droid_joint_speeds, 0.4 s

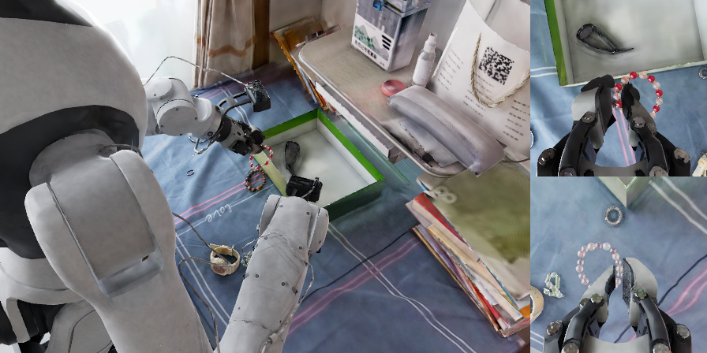R joints -81 -49 60 -114 -56 -1 66, 346 -169 51, 33 27 -90, 64 -77 0, 7. L joints 87 -78 -53 -116 89 26 -60, 390 60 128, 69 -17 -71, -23 -97 1, 7. Camera -24 -572 920, 37 53 -77, 83 -56 1

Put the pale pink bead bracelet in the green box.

[-0.03, 0.06, 0.06, -0.11, 0.05, 0.02, 0.04, 1.00, -0.30, -0.24, 0.06, 0.44, -0.01, -0.06, 0.20, 1.00]
